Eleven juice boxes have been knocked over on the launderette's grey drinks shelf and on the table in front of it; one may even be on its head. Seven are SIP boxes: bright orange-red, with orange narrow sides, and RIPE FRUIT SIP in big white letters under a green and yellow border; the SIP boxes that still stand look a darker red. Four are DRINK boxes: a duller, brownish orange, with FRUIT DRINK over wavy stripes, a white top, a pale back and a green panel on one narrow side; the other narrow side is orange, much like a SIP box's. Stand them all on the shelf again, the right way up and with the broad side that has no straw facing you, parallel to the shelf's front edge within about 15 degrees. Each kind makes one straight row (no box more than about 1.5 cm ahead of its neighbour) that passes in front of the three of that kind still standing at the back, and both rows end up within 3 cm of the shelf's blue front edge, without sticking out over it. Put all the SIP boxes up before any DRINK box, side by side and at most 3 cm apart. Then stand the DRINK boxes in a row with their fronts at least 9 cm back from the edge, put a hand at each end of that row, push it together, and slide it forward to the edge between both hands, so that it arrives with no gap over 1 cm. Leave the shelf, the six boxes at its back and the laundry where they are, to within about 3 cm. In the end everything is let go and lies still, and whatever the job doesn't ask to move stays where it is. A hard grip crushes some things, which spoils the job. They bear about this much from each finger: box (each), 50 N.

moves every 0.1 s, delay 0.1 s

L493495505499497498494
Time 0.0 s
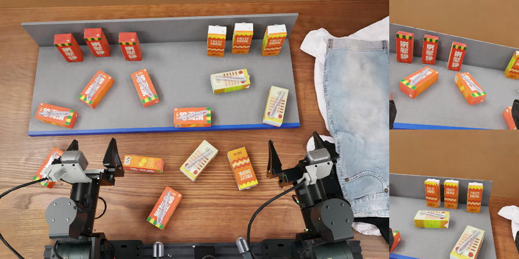C572 R544676304481502598598500519093 L435681306506510599598478496094

L486489510497493496494
L477484518491486488489
L469471524488480482489
L462466529485473478489
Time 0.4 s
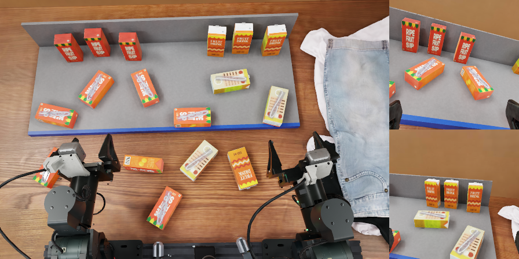C572 R544676304481502598598500519093 L431682311499525597595471508079

L459471531482468476489
L459481531480464478489
L458485531481461480493
L459493530482458486500
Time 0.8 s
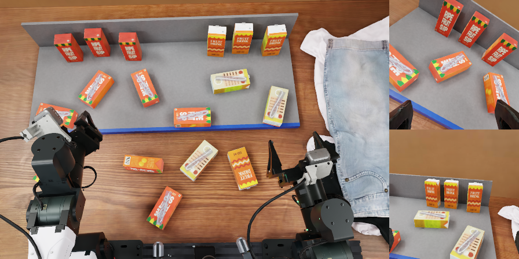C572 R544676304481502598598500519093 L420681321479558579579463549065

L460500529483456490500
L465512525483456497500
L472520522483457503500
L476529518485463508500
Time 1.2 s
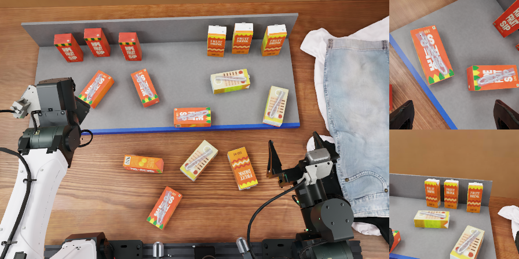C572 R544676304481502598598500519093 L410692327458581540549483585065

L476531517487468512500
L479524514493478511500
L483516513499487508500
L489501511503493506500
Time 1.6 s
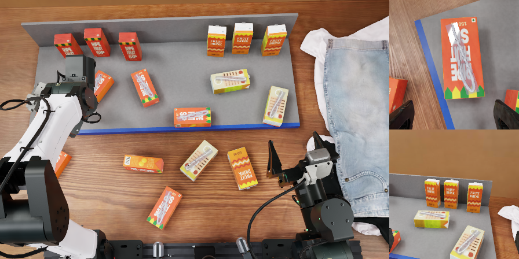C572 R544676304481502598598500519093 L405706328445583513528504596065

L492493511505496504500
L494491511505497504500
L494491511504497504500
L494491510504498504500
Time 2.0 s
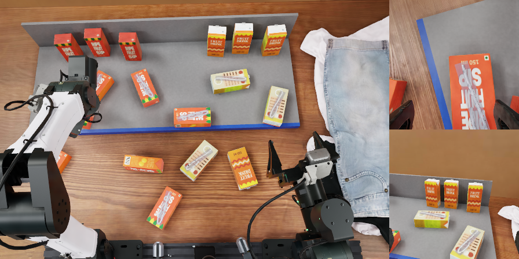C572 R544676304481502598598500519093 L404706328444582512527503596065

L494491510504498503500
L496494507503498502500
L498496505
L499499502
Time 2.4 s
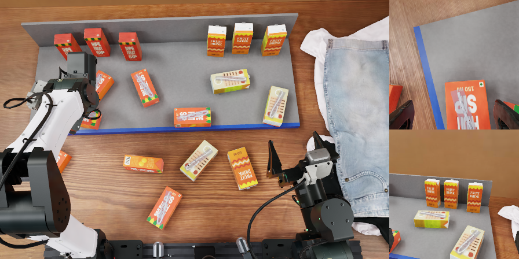C572 R544676304481502598598500519093 L403704331442580514525501597065

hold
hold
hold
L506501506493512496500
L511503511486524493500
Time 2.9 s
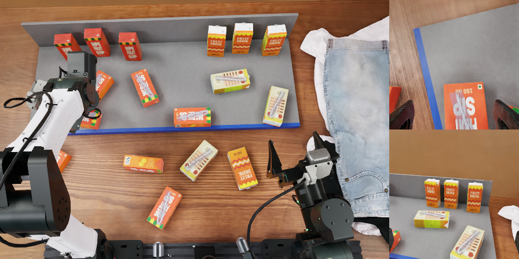C572 R544676304481502598598500519093 L403704331442580514526501597065

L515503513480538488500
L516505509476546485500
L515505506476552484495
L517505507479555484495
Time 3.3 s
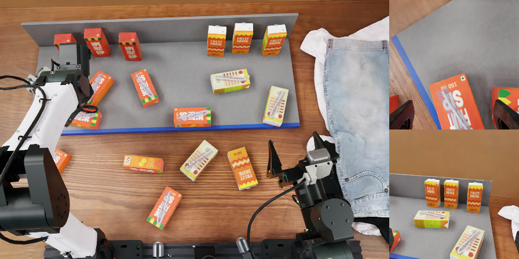C572 R544676304481502598598500519093 L406703337458589517563515576061

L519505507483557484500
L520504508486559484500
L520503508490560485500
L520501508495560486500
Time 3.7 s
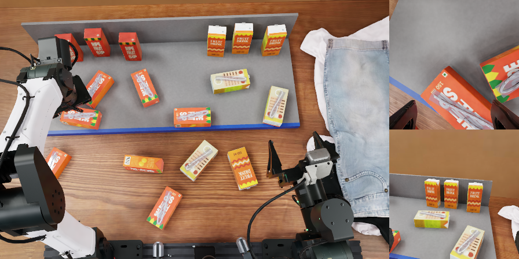C572 R544676304481502598598500519093 L408704339477595520591514539061

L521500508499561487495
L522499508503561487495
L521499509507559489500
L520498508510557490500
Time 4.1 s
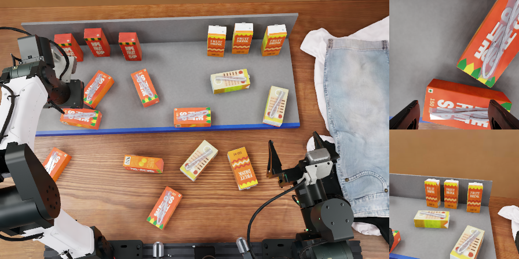C572 R544676304481502598598500519093 L411704342498597525599505486056

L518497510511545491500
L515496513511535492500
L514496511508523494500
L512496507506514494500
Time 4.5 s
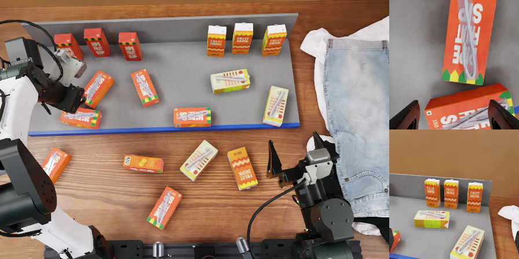C572 R544676304481502598598500519093 L413705344512595529588503453056

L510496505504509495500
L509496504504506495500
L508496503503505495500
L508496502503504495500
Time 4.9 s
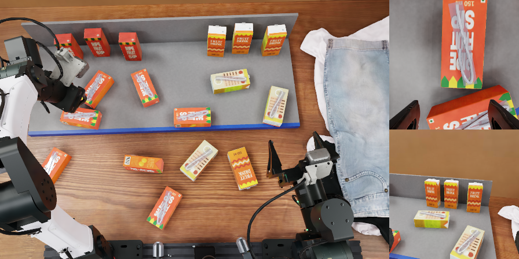C572 R544676304481502598598500519093 L414704345514594530586503449056

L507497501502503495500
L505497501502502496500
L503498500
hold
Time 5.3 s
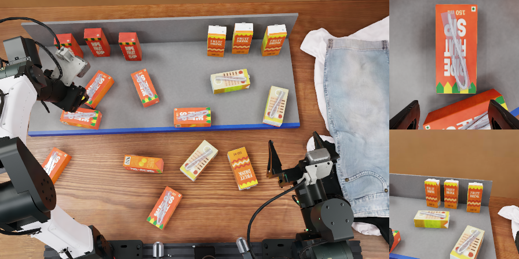C572 R544676304481502598598500519093 L416704345519593532585501447056

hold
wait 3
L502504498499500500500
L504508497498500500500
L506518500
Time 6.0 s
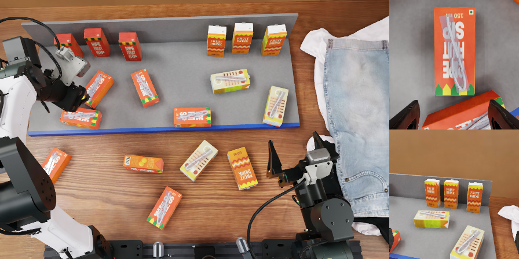C572 R544676304481502598598500519093 L416703346519592533585502447056

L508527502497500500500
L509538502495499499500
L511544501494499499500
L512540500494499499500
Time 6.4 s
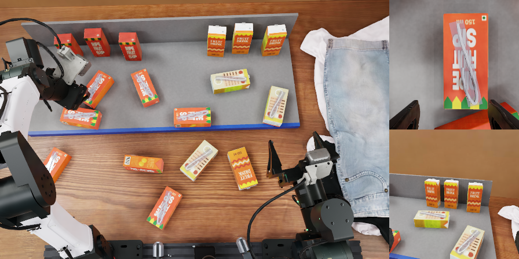C572 R544676304481502598598500519093 L416710350519591536585503447056

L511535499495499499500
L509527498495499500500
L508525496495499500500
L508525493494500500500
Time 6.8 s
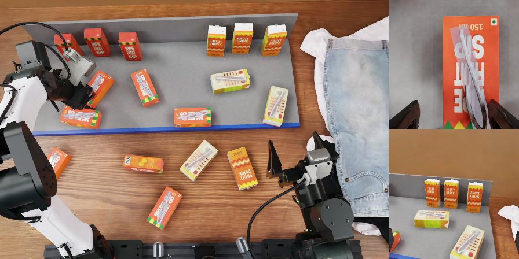C572 R544676304481502598598500519093 L417713352519591537585504447056

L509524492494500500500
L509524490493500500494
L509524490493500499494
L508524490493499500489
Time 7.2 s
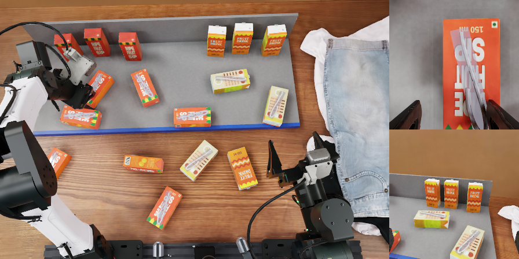C572 R544676304481502598598500519093 L417713352520590538584504447051

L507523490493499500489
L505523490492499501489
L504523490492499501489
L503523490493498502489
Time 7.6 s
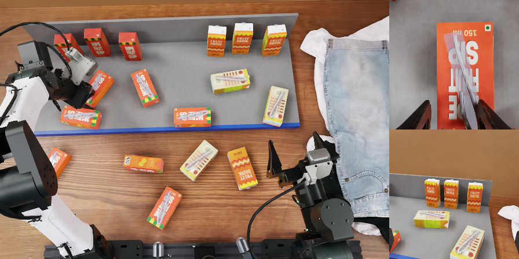C572 R544676304481502598598500519093 L419713353522590538584502446032

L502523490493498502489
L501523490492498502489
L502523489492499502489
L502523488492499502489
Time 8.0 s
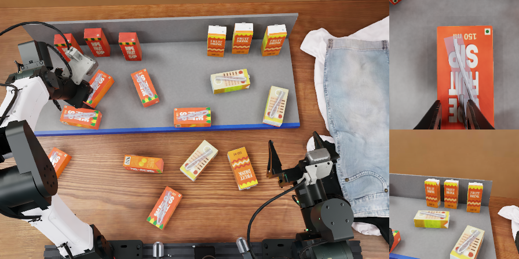C572 R544676304481502598598500519093 L418713353522590539584503446016

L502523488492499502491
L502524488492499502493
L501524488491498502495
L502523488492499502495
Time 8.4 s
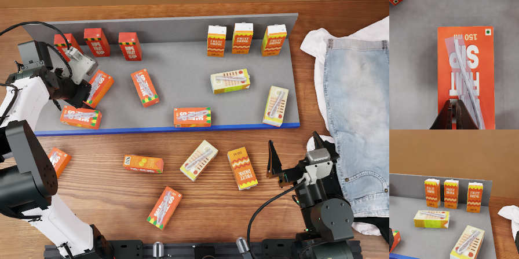C572 R544676304481502598598500519093 L418713353522590539584503446003

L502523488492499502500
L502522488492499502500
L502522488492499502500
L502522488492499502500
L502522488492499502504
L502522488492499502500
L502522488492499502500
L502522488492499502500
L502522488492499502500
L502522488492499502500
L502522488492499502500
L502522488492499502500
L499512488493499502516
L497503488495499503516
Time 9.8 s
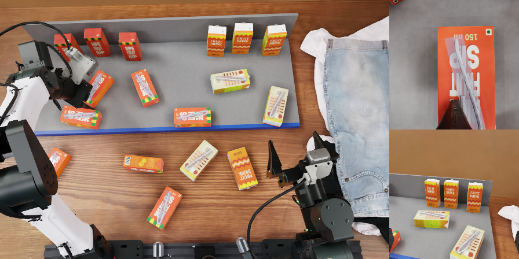C572 R544676304481502598598500519093 L418713353522589539584503446010

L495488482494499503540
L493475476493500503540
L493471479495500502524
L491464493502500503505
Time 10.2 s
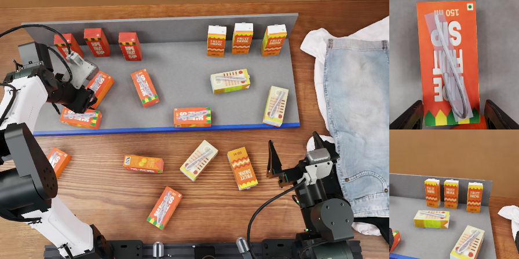C572 R544676304481502598598500519093 L419713345523594527584495446055

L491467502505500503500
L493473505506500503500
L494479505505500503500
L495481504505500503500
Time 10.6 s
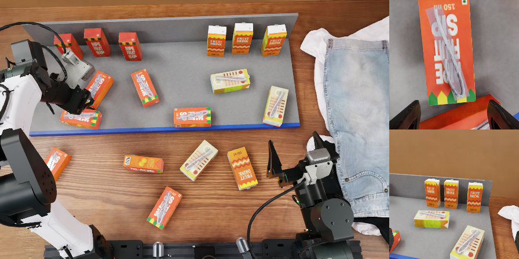C572 R544676304481502598598500519093 L418709345522594528584496446055

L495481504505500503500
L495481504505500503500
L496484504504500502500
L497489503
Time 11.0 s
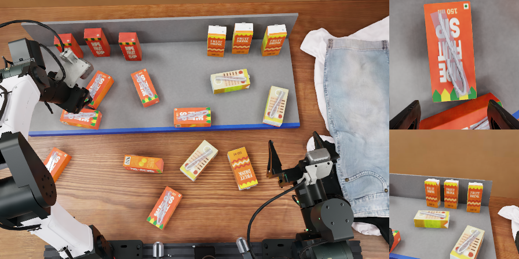C572 R544676304481502598598500519093 L417705346520593531584500446055

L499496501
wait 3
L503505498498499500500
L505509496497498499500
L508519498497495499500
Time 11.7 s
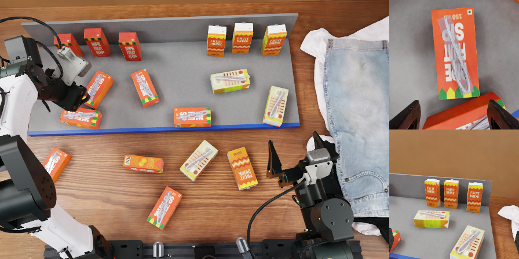C572 R544676304481502598598500519093 L416704346520593531584500446055

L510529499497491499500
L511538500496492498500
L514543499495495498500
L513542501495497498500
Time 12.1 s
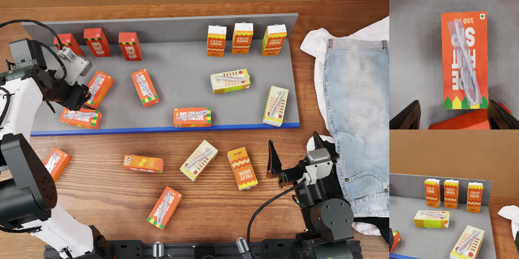C572 R544676304481503598598500519093 L416707350516591538587505452055

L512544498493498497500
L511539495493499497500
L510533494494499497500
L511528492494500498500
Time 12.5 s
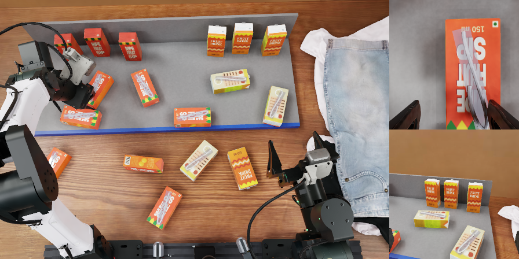C572 R544676304481503598598500519093 L417712352515591539588505453055

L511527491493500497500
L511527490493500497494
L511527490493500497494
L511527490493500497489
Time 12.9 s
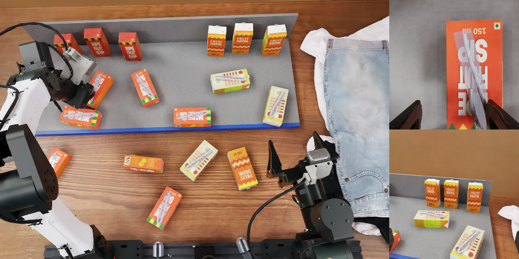C572 R544676304481503598598500519093 L417713352515591538588505452048

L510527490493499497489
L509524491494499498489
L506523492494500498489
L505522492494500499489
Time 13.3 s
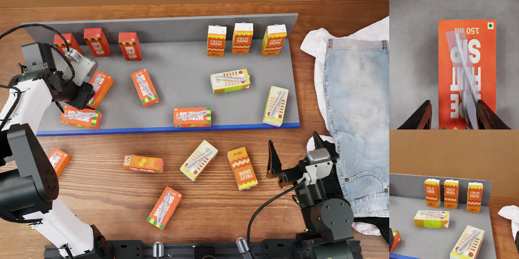C572 R544676304481503598598500519093 L419713352518591538588503453031

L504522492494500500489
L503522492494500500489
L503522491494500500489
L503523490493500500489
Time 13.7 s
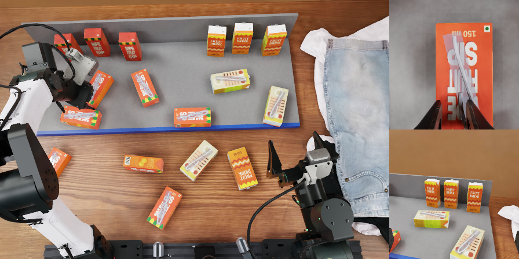C572 R544676304481503598598500519093 L419713352518590539588503453018

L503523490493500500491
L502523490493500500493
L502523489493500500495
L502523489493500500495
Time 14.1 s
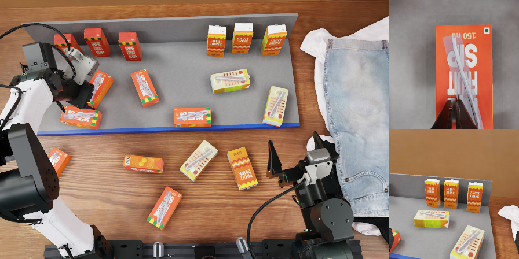C572 R544676304481503598598500519093 L419713352518590539588503452001

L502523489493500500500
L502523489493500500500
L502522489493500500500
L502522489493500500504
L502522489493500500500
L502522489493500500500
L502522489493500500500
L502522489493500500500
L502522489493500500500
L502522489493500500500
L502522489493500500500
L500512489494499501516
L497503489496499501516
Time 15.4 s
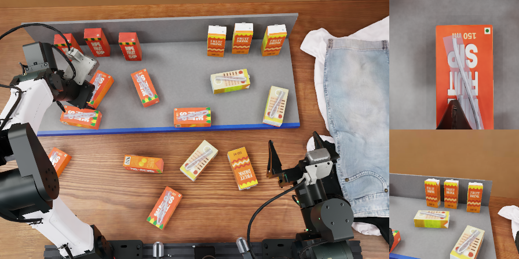C572 R544676304481503598598500519093 L419713353518590539588503452005

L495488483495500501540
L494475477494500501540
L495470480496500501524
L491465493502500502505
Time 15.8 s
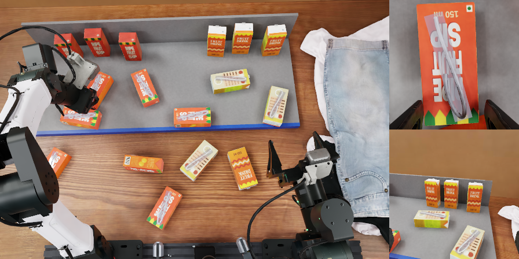C572 R544676304481503598598500519093 L420711344519594528588496452055

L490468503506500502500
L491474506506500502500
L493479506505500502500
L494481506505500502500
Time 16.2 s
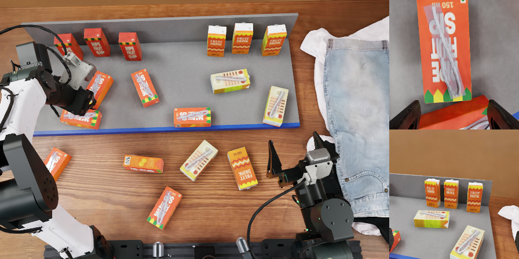C572 R544676304481503598598500519093 L419709343519594528588497453055

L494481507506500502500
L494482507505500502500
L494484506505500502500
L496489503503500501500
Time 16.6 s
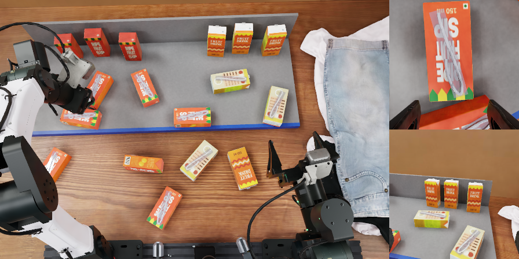C572 R544676304481503598598500519093 L418705345518593532588500453055

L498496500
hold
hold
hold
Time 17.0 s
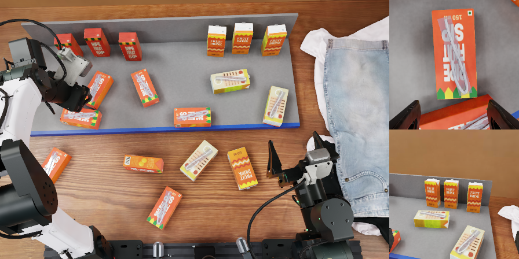C572 R544676304481503598598500519093 L418704345517593533588500453055

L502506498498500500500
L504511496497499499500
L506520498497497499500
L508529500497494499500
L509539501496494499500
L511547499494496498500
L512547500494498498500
